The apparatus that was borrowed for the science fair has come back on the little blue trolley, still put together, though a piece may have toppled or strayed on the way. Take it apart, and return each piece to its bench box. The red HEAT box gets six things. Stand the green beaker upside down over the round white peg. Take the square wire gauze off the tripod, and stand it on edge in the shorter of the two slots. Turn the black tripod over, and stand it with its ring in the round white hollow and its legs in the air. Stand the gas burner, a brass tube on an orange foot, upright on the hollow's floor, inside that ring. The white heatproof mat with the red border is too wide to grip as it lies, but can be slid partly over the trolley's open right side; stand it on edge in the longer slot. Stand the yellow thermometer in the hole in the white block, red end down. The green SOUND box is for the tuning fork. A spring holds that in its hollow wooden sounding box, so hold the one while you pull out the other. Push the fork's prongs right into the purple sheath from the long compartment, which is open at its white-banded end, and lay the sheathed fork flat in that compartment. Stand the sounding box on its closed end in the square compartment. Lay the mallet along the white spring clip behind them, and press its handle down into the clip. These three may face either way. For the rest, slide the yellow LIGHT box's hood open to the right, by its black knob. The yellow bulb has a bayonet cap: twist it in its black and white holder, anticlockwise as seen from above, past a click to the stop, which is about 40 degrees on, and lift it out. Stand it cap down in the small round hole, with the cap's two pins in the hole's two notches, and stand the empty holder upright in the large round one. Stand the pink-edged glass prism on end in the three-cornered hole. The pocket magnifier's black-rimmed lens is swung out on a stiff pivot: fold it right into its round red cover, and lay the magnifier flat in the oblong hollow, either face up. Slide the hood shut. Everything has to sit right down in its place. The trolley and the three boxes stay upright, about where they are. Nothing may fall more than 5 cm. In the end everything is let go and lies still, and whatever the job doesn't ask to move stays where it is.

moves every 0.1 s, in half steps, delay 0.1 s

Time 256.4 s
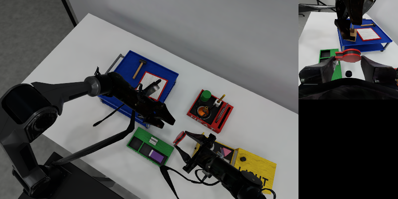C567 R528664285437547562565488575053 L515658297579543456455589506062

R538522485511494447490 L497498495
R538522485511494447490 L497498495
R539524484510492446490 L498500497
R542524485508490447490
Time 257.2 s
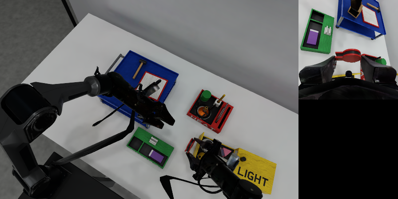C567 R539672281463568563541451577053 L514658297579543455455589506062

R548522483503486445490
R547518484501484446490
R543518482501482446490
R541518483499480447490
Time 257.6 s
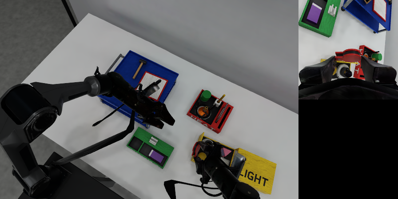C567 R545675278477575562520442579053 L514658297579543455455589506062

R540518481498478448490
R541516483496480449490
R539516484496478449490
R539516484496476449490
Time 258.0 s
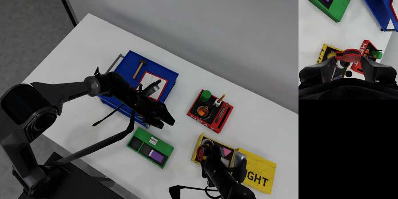C567 R549679276489581558496441581053 L514658297579543455455589506062

R538518485493474448490
R559510486495494452490
R584502488496512454490
R573500490499516466490
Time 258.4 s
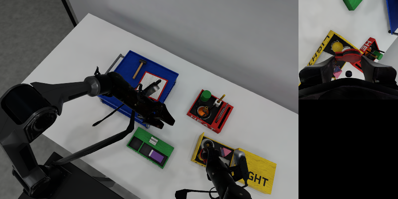C567 R554681274502583555473447580053 L514658297579543455455589506062

R557502490498504464490
R542506492494490462490
R538512490488480456490
R537514488486478452490
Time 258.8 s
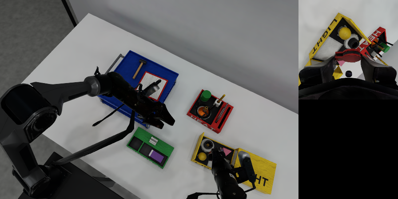C567 R562682273517583553465455582053 L514658297579543455455589506062

R535514489484476453490
R535512489484478453490
R534512492482476453490
R533512493482476453490
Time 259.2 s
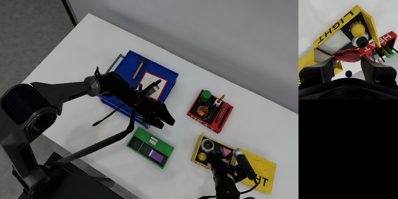C567 R565685271528582549446471579053 L514658297579543455455589506062

R534520494482476453490
R534522494484480456490
R530516496489486465490
R522514499493490476490
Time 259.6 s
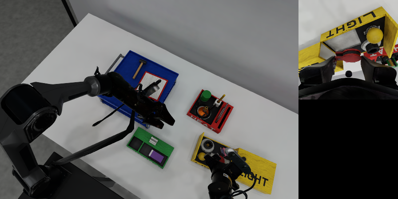C567 R568689270538581545433491573053 L514658297579543455455589506062

R517512502497494483490
R513512502499496487490
R511510503500498488490
R511510503503498489490
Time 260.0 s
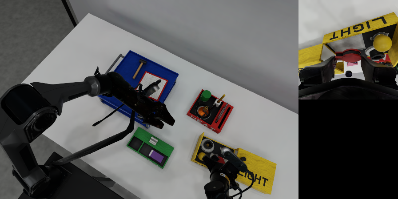C567 R569693270541580544429497570053 L514658297579543455455589506062

R511510503503498489490
R511506503503498489490
R511500503501498490490
R511494503502500492490
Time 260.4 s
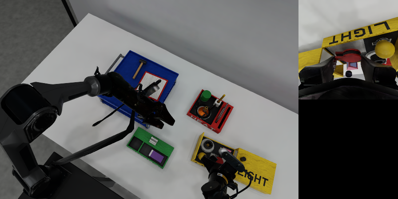C567 R569696270542580544428499570053 L514658297579543455455589506062

R512492505502500492490
R512492505502500492490
R512492505502500492490
R511492503503500494490
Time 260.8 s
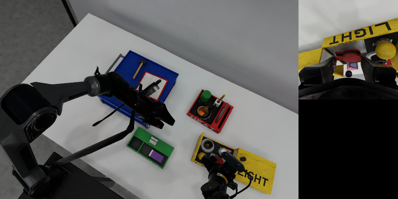C567 R569696270543579544429499570053 L514658297579543455455589506062

R506494503
R504498502
hold
hold
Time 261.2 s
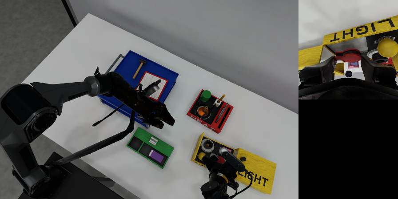C567 R570695270544578545428501570053 L514658297579543455455589506062

hold
hold
hold
R495500496
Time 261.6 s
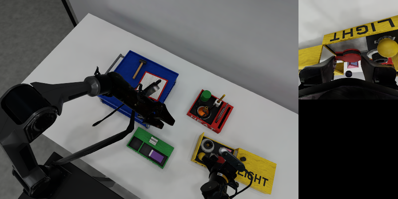C567 R570695270544577545428501569053 L514658297579543455455589506062

R489502493
R491502492
R493502495
hold
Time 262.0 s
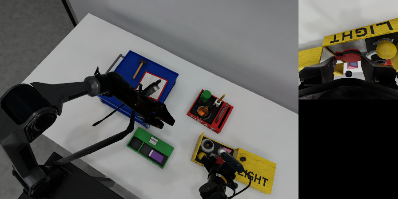C567 R569695270544577545428501569053 L514658297579543455455589506062

hold
hold
R499506498
R497512499499498498490
R497512499
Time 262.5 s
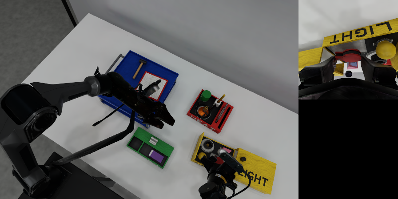C567 R569695270545577545428501570053 L514658297579543455455589506062

R496506505500498500490
R498500508502500503490
R498502508
R498506508500502504490
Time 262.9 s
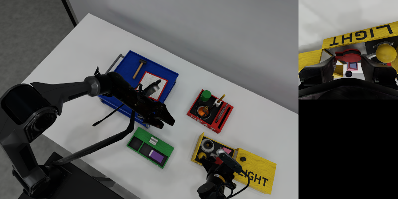C567 R568697270545577545428501569053 L514658297579543455455589506062

R495512507500504507490
R494514506498504508490
R496514505500502507490
R497512506
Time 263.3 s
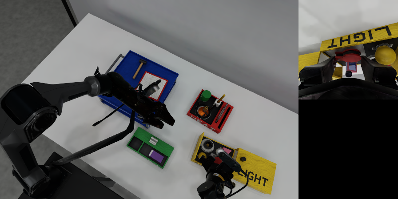C567 R568698270544578545428500570053 L514658297579543455455589506062

R501506502499502503490
R504504495498504501490
R504504495
R502506496
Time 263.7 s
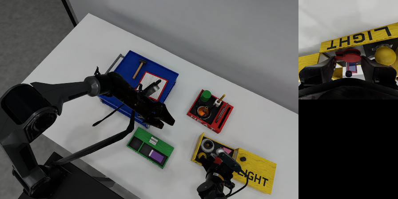C567 R568698270543578545429499570053 L514658297579543455455589506062

R502506496
R501504497
R501504497
R501504497
R501504497
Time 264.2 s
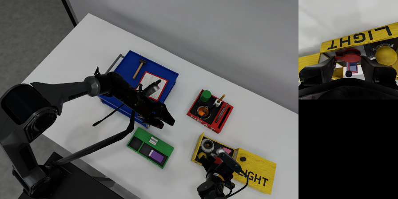C567 R568698270544578544430499571053 L514658297579543455455589506062

R501504497
R499504498
R499504498
hold
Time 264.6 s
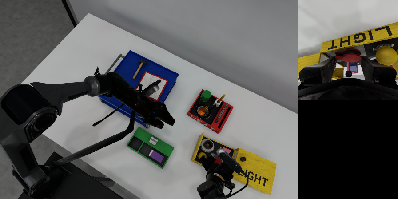C567 R568698270544578544430499571053 L514658297579543455455589506062

hold
hold
hold
R500500500
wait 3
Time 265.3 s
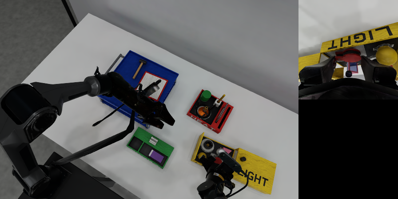C567 R568698270544578544430500571053 L514658297579543455455589506062

R500500500500500500514 L505500497
R500500500500500500510 L512502493
R489488490501500502508 L517504490
R479468484501498502500 L520504491
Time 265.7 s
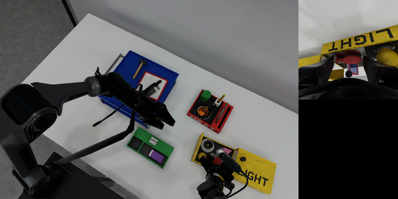C567 R568699269544579543430500571062 L515658296578543454455589506062

R475454477 L522506494
R472448475 L523504496
R485462486 L522496499
R496474498502500496500 L521486500
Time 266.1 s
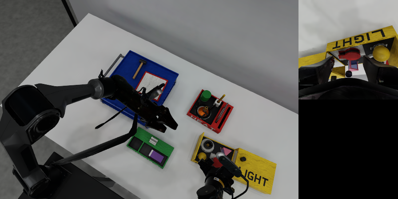C567 R565694266543580542430499572062 L517659293578543454455589506062

R502484503 L522478501
R500484504 L522474501
R500484507505498497500 L517458502
R500484507505498497500 L512446505504498495500
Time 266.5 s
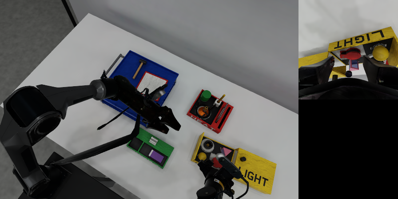C567 R565694265543580541431500572062 L519657292577543453454589505062

R500484507505498497500 L510442506504498495500
R500484507505498497500 L506456503
R500486507505498497500 L504462500
R501490506 L503462498
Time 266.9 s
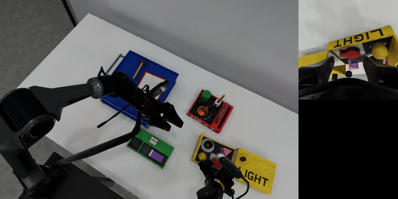C567 R565693265543580542431500572062 L520651293578543455454589504062

R501494502 L505462497
L505462497
L505464497
L505466497
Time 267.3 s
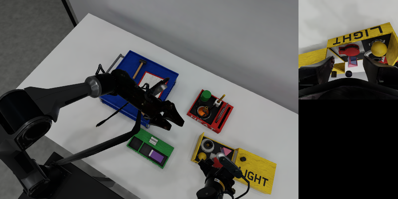C567 R565692266544579544430499572062 L520648293578543455454589504062

L505466497
L503470498
L503476498
L503480498
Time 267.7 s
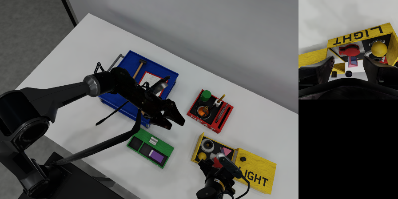C567 R565692265544579543430499572062 L520645293578543455454589504062

L503482498
L504482500
L503486498
L502492499
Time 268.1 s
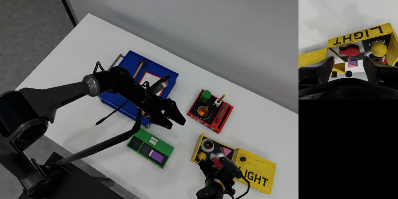C567 R565692265544579543430499572062 L520644293579542455455589505062

hold
hold
hold
R506494506502498508472 L488492523515498505465
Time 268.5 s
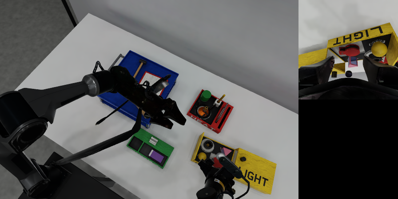C567 R565692265544579543430499572062 L520643293579542455455589506062

R512488512505496516472 L475486545528498509465
R524476518507492524485 L464484570539494515480
R535468524509490527500 L458488587542490517500
R526472522508490521500 L470498571529488513500
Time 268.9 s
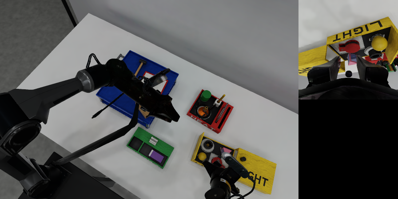C567 R568689267536581546429492570035 L517640298576552461452585520027

R528468525507488517500 L471504573528488516500
R537462527507486512500 L468508581531486517500
R535466524506488510500 L472506572527486514500
R496490505496488516500 L469508578528486516500
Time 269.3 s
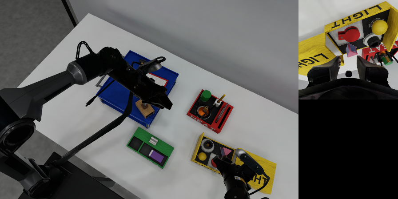C567 R574684270526581552426482565035 L512640308572564472444577531027

R457514486486486524500 L468512588529484518500
R444524479483486526500 L470512584526484517500
R484504493483482519500 L470520587524484518500
R525480511485476514500 L468528593524482521500
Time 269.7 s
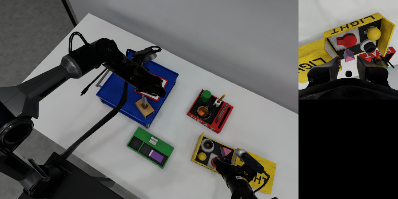C567 R569685268514587547424479561035 L507640318566573486436566539027

R548470518486474508500 L470532592524482521500
R547480510480476502500 L469540594522482522500
R538496501475476501500 L470542596522484522500
R533504497470480501500 L469546597520484523500
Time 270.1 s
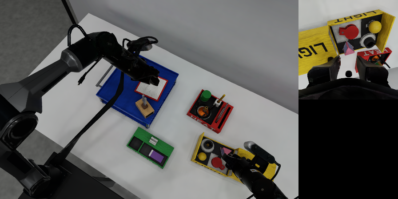C567 R576680271505590542417480552035 L502643331558582500426552542027

R535504496471484498500 L469550597520484523500
R537504497470486497500 L469554594520484523500
R538504498471486494500 L469556594520484523500
R529506497479492496500 L478542570515488517500
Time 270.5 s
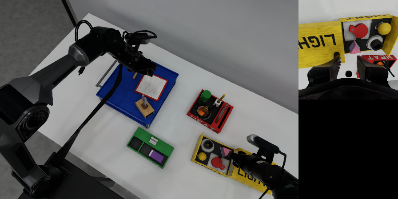C567 R581680272504596529411489545035 L497650344546588512418537543027

R528506496481494495500 L479546568515490517500
R527506498481494495500 L478552570516490519500
R531502501480494493500 L475562580517488520500
R522502499484496496500 L480552565512490516500
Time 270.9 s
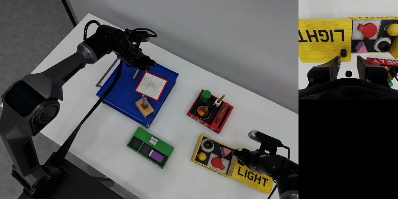C567 R586680273507598520409498541035 L493657353535592520413524542027

R512504497490498499500 L481554562511492515500
R504506495494500501500 L481554559511492515500
R501506497 L480556558512494516500
R501506497 L482552552511494515500
